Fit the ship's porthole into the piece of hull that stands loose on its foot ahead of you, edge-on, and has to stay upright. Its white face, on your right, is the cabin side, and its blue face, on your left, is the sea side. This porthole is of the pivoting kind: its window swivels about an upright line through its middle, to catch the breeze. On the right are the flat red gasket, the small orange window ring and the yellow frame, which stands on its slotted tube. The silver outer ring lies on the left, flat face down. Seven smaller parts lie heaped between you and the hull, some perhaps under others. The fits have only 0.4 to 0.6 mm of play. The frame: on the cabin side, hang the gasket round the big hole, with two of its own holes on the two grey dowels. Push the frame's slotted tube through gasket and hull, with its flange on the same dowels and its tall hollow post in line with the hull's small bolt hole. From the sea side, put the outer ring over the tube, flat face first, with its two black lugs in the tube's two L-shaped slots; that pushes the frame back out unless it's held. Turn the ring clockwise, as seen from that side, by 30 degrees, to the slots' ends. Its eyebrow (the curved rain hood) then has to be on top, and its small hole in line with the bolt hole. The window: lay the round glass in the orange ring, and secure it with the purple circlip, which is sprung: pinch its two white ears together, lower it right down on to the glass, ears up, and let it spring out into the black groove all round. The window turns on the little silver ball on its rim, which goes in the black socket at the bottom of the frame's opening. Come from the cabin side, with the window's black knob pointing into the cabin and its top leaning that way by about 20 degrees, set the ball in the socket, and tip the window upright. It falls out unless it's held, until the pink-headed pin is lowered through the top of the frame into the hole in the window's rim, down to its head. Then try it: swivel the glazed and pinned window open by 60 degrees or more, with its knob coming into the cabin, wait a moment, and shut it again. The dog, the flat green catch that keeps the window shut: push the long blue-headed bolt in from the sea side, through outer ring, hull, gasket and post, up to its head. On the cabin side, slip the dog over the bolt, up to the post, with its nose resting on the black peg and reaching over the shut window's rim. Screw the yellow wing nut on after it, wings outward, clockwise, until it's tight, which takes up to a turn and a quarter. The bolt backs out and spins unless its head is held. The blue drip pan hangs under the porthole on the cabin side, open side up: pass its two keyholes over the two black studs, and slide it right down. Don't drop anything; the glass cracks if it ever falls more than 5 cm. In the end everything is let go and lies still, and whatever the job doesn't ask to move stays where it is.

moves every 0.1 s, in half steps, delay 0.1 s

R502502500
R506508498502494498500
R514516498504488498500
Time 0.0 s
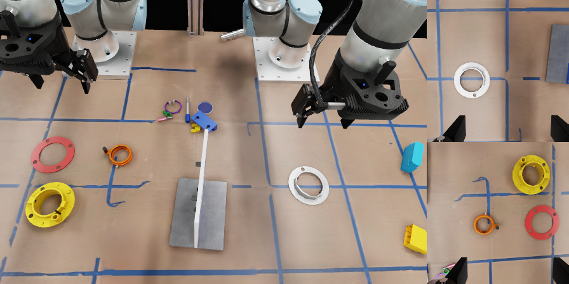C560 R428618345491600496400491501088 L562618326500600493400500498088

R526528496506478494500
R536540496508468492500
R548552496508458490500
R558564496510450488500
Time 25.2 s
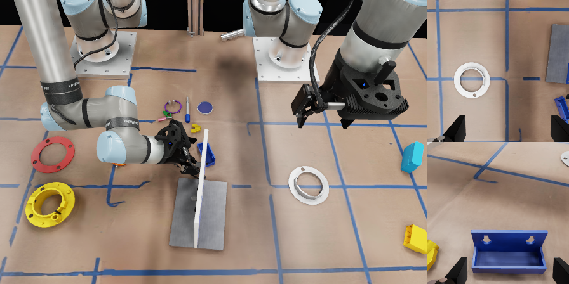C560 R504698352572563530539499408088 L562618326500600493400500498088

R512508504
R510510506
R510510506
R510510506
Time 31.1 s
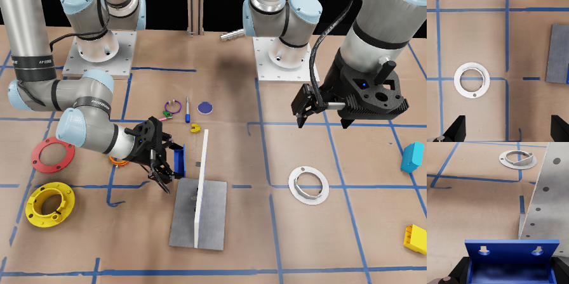C560 R490681328575566502506497400084 L562618326500600493400500498088

R522478304506532492490
R516484360504522494490
R510492414502514496490
R506496454502506498490
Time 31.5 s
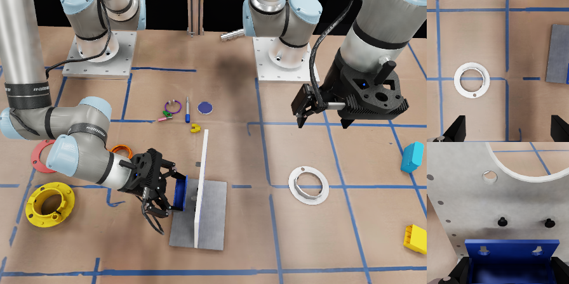C560 R492678307577564494493499400084 L562618326500600493400500498088

R504498478
R504500490
R502502496
hold
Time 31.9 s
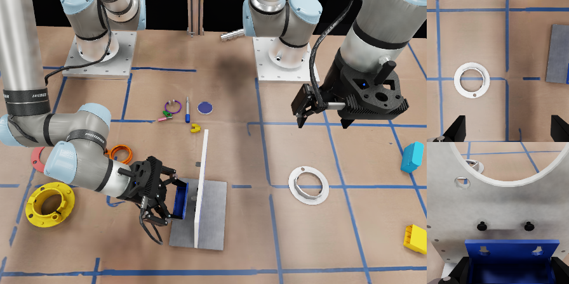C560 R493678304577563493492499400084 L562618326500600493400500498088

hold
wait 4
R506498502
R512496504
R518494506
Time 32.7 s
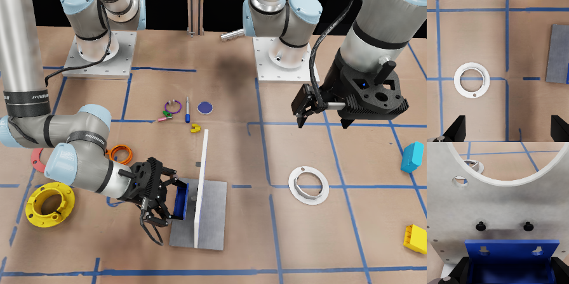C560 R493678304577563494492500400084 L562618326500600493400500498088

R520494506498502498490
R520494506
R516496506
R514496504
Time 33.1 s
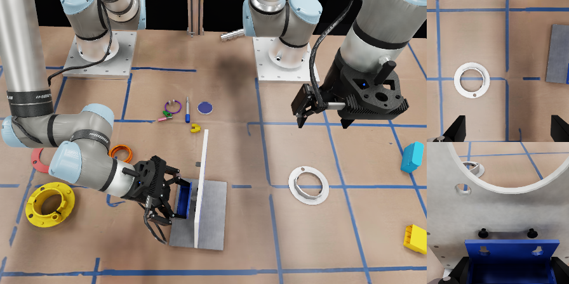C560 R495678305578563493492499400084 L562618326500600493400500498088

R514498502
R514498500
R510500500
R510500500
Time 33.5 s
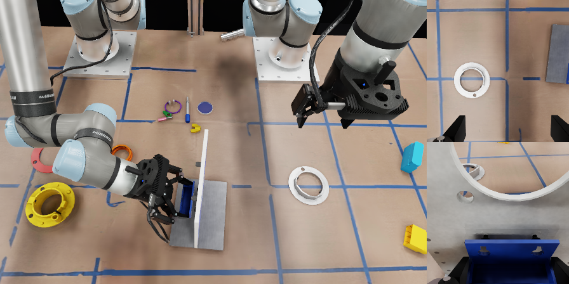C560 R497678305578563493492499400084 L562618326500600493400500498088

R508498498
R508498498
R506498498
R506500498
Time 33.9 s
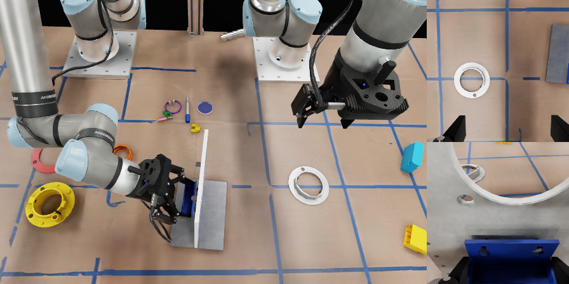C560 R498677305578562493492499400084 L562618326500600493400500498088

R506500498
R506500496
R506502496
R506500496
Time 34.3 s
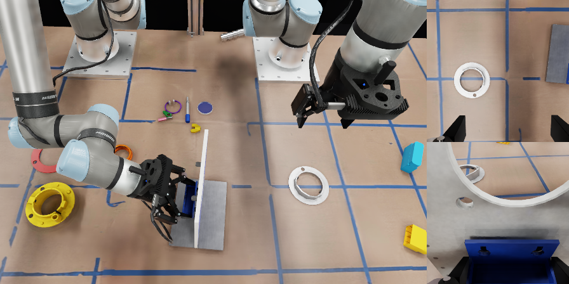C560 R499677305578562493492499400084 L562618326500600493400500498088

R506498498
R506498500
R504498502
R504500502
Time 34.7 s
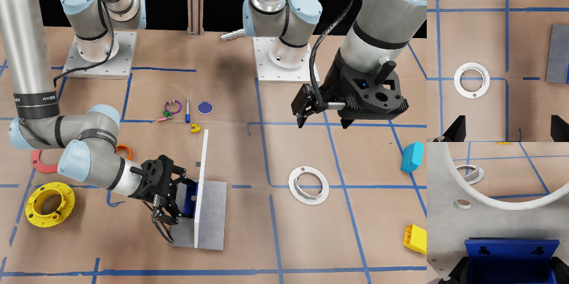C560 R499677305578563493491499400084 L562618326500600493400500498088

R506502500
R506500500
R506500498
R508500500
R508500500
R506500500
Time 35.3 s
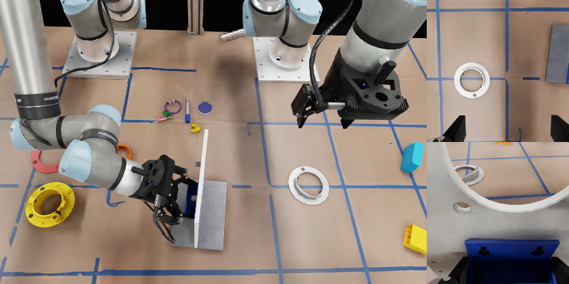C560 R500677305578563493492499400084 L562618326500600493400500498088

R504500500
hold
hold
hold
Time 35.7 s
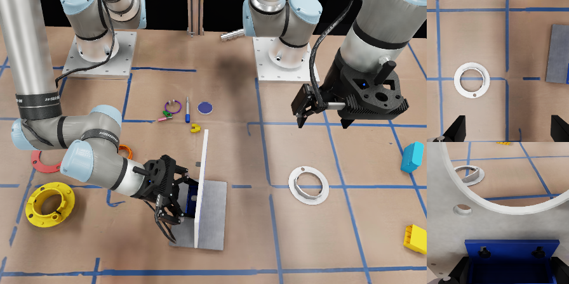C560 R500677305578563493491499400084 L562618326500600493400500498088

R500500498500500502490
R500500500500500506490
R500502500
hold
R500502502
R500502502
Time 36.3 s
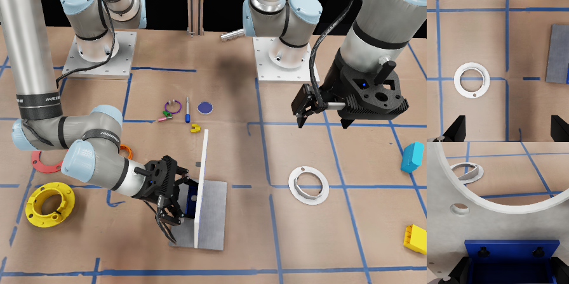C560 R500678304576564493491499400084 L562618326500600493400500498088

R500504502
R500504502
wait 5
R500504502502500502490
R498506502502500506490
R498508502
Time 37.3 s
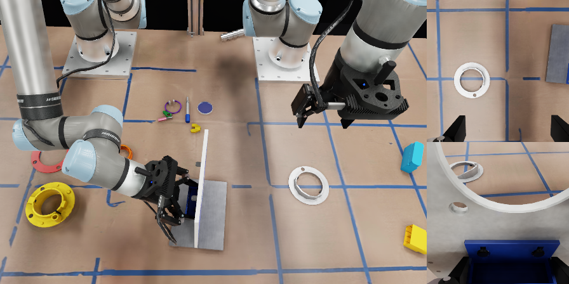C560 R500679304576565493492499400084 L562618326500600493400500498088

R498506502
R500504502
R500504500
R500504500
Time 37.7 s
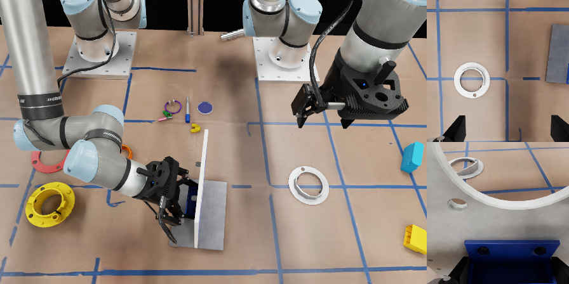C560 R500680305574566493491499400084 L562618326500600493400500498088

R500504500
R500504500
hold
hold
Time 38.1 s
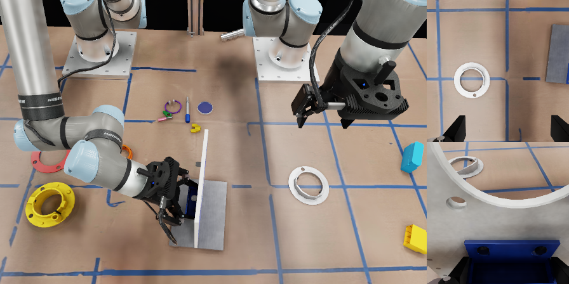C560 R500680305574567493492499400084 L562618326500600493400500498088

hold
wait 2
R500500500500500500514
hold
hold
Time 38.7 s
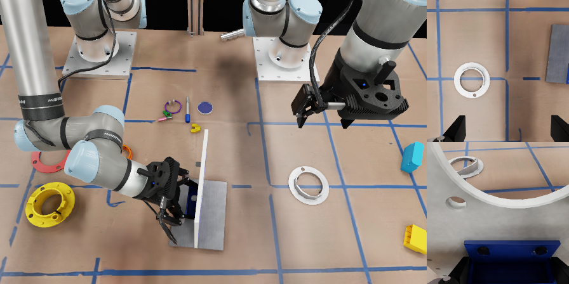C560 R500680305574567493492499400084 L562618326500600493400500498088

hold
hold
hold
R488492502
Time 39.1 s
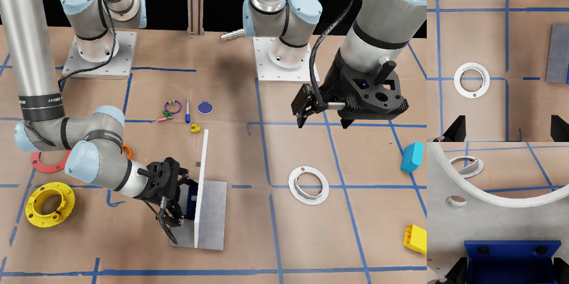C560 R500680305574567493492499400088 L562618326500600493400500498088

R478486502
R468478504
R462472504
R464474504
R464474504
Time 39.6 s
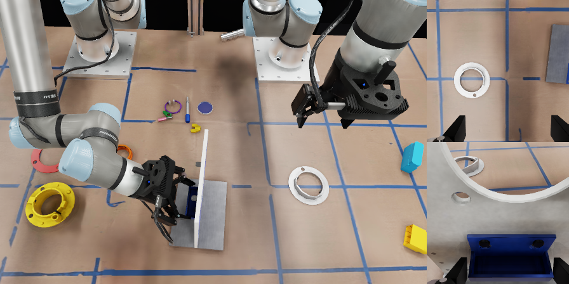C560 R497678305574567493492499400088 L562618326500600493400500498088

R462474504
R460472504
R458470504
R464472504
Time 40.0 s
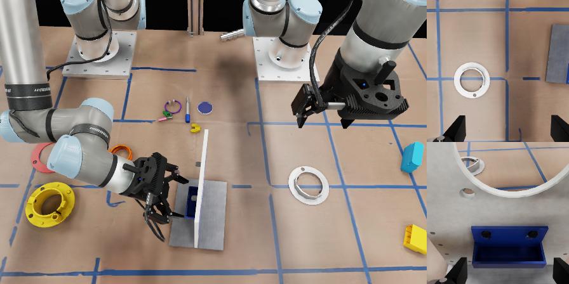C560 R492675305574567493492499400088 L562618326500600493400500498088

R472480502
R482486502
R490490502
R494494502
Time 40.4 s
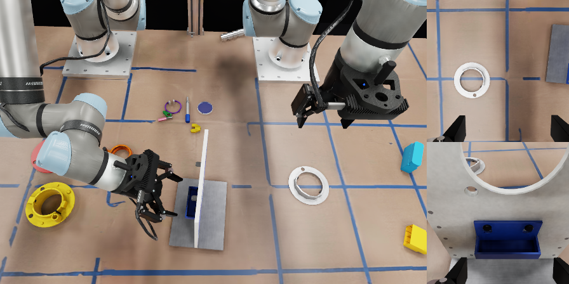C560 R489673305574567493492499400088 L562618326500600493400500498088

R496496502
hold
hold
hold
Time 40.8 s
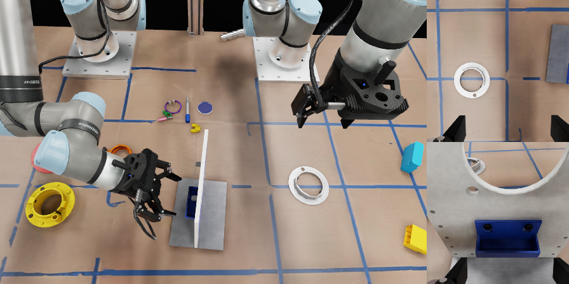C560 R489673306574566493492499400088 L562618326500600493400500498088

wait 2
R488504498500500502500
R446516494498504512500
R382534492496508526500
R306552496496514544500
R232566508496516560500
R272554510498514550500
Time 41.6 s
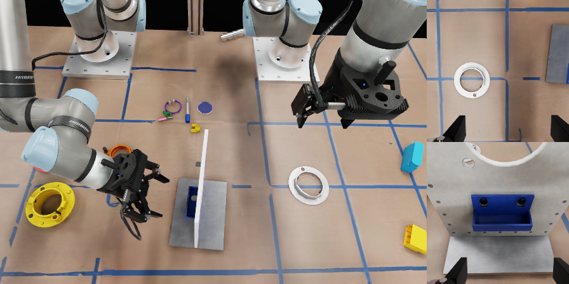C560 R473677305565575489488496401088 L562618326500600493400500498088

R228558532500514560500
R298540530502510544500
R250544556506512554500
R210544584512512562500
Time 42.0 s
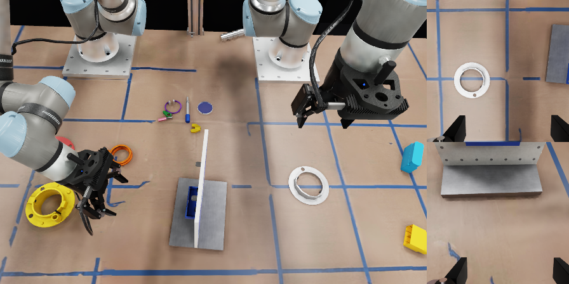C560 R444683308547587486484493402088 L562618326500600493400500498088

R260534576510510552500
R234530604516510558500
R308520582514506542500
R290516604518506546500
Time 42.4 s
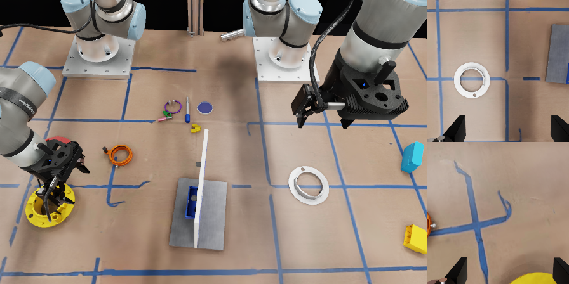C560 R413688318524596489481494402088 L562618326500600493400500498088

R292510616520506546500
R300506620522506544500
R336502606518504536500
R388500576514504524500
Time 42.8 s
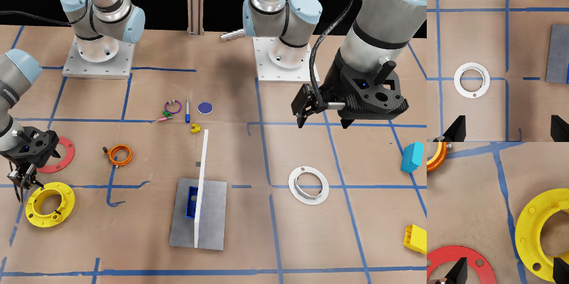C560 R389689331506600496479498402088 L562618326500600493400500498088

R434498546508502514500
R466500524504500508500
R484500512
R492500506
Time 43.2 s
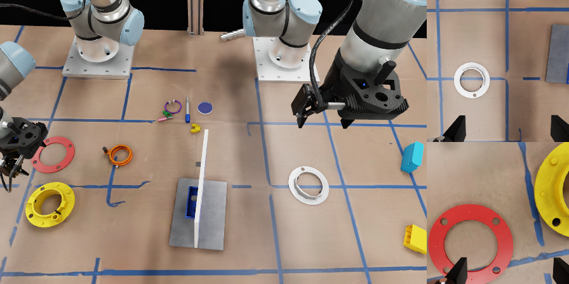C560 R381689336501600500479500402088 L562618326500600493400500498088

R496500502
hold
hold
hold
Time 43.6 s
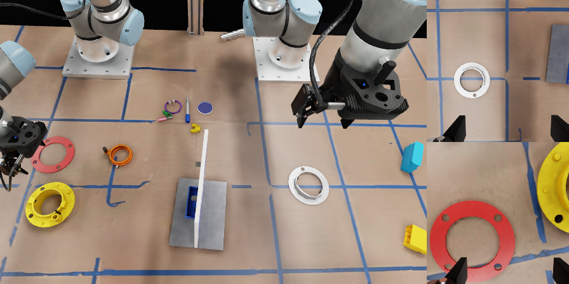C560 R381689337500600500479500402088 L562618326500600493400500498088

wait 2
R500512500502502500468
R500524498502502500468
R500524500502502500468
R502532498
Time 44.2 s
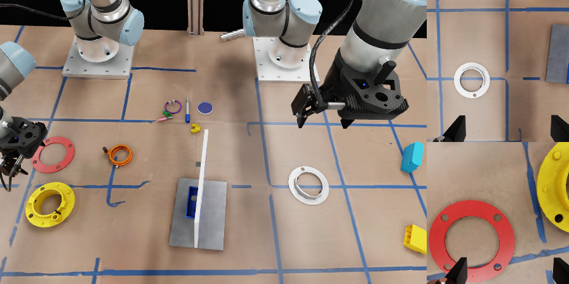C560 R380690336500600500479500402076 L562618326500600493400500498088

R502538500502500500463
R502544500502500500477
R502548500502500500482
R502540500500500500482
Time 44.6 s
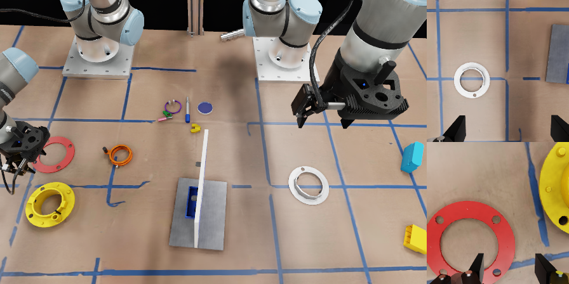C560 R380694336500600500479500402045 L562618326500600493400500498088

R502542500500500500494
R502542502
R502534502
R502530502
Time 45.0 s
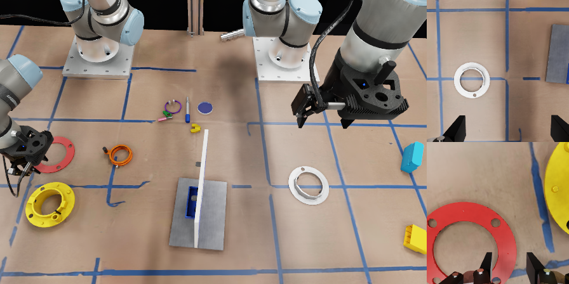C560 R380699336499600500479500402039 L562618326500600493400500498088

R500526502
R500522502
R500520502
R500516502
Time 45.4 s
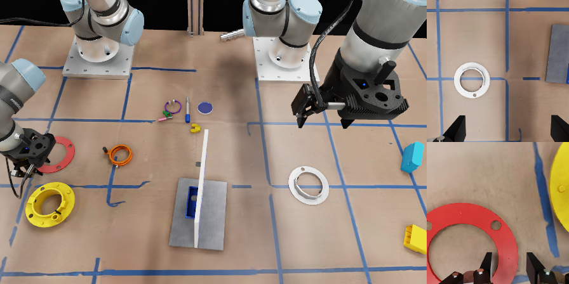C560 R381702336499600500479500402039 L562618326500600493400500498088

R502512502
R502508502
R502506502
R500504500502500498462
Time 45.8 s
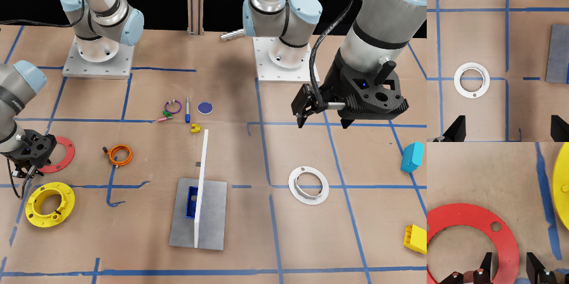C560 R381703336499600500479500402039 L562618326500600493400500498088

R500502500502500498462
R500502500502500500462
hold
R500500500500500500474
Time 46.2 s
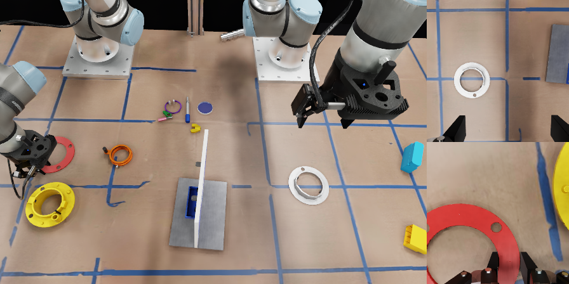C560 R381703336500600501479501402024 L562618326500600493400500498088

R500500502500500500476
R500496502500500500476
R500490502500500500476
R500478502
R500468500
R500456498
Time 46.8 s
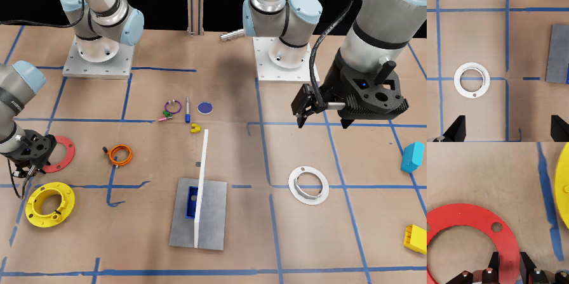C560 R381702337500600501479501402024 L562618326500600493400500498088

R498450498
R498448498
R500448498
R498460498
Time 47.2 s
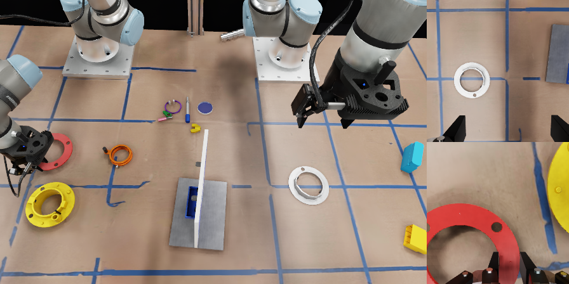C560 R381697337500600501479501402024 L562618326500600493400500498088

R498472498
R498482498
R498488498
R500492498
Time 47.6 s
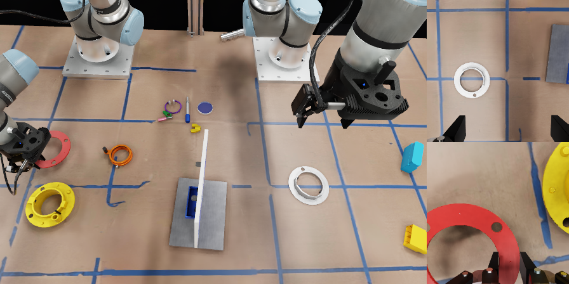C560 R381694337500600501479501402024 L562618326500600493400500498088

R500494498
hold
hold
hold
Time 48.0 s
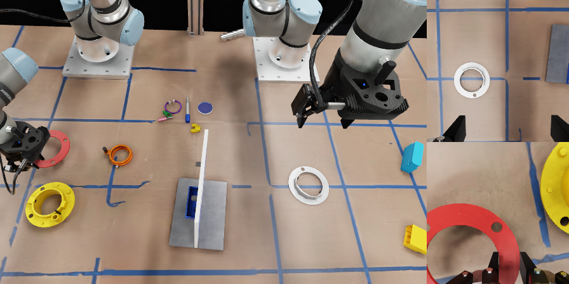C560 R381693336500600501479501402024 L562618326500600493400500498088

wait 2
R516500492498500496490
R556490470494498484490
R616474442488496468490
R682452414482492450490
R740426398478490434490
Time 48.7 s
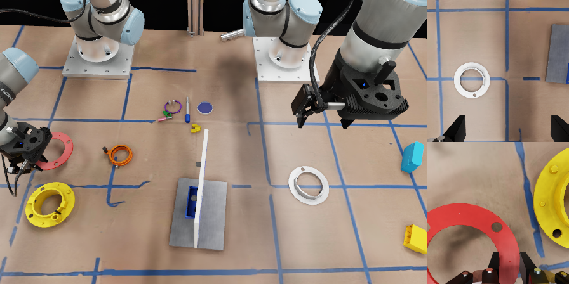C560 R389691332508600497480499402024 L562618326500600493400500498088

R702436418482492444490
R720418422484492438490
R722404432486490438490
R716398440488490438490
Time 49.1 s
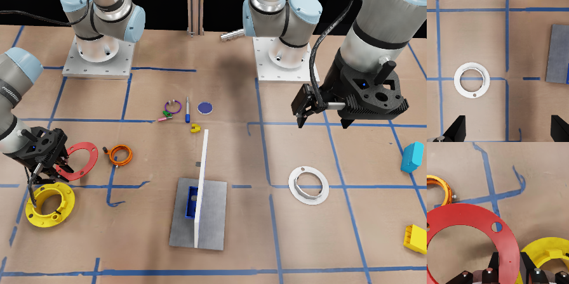C560 R415682321533594490482496402024 L562618326500600493400500498088

R682410454490492448490
R628434470494494464490
R578460484498496478490
R540480492500498488490
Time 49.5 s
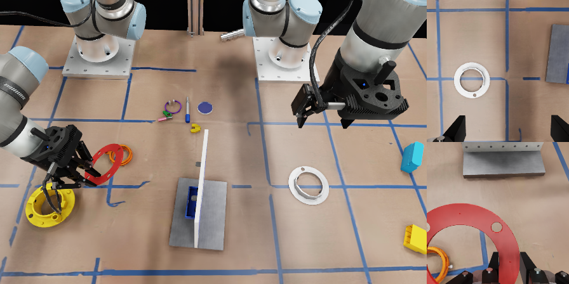C560 R436672316551585488485495401024 L562618326500600493400500498088

R520492498
R508498500
R504500500
hold
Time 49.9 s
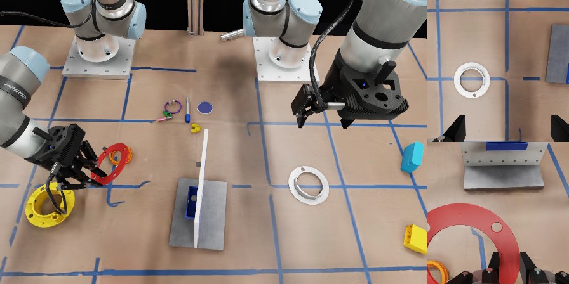C560 R438670315553584488485495401024 L562618326500600493400500498088

hold
hold
R508500494498500498490
R532494480496500488490
R568484458494500474490
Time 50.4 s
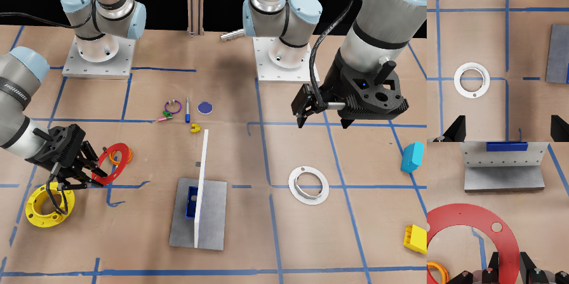C560 R439671315554583488485496401024 L562618326500600493400500498088

R608472436492498458490
R646458416490498442490
R674442406490496428490
R690428404490494418490
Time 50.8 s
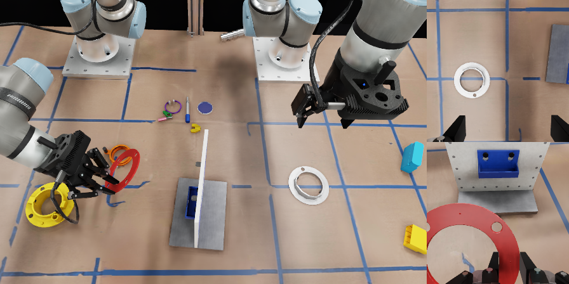C560 R453667307569571486485495401024 L562618326500600493400500498088

R692418412492492410490
R684412424492488408490
R664410440494488412490
R638416456496486420490
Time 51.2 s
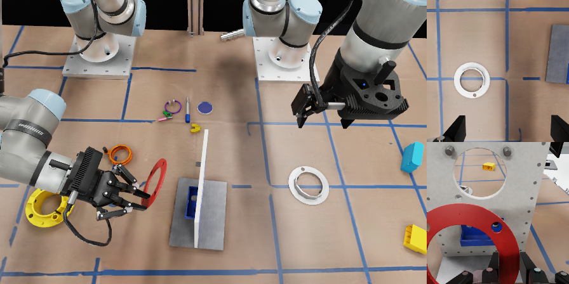C560 R476658296590541487487497401024 L562618326500600493400500498088

R608428470498488432490
R576444480500490450490
R548464488500494466490
R526478494500496480490
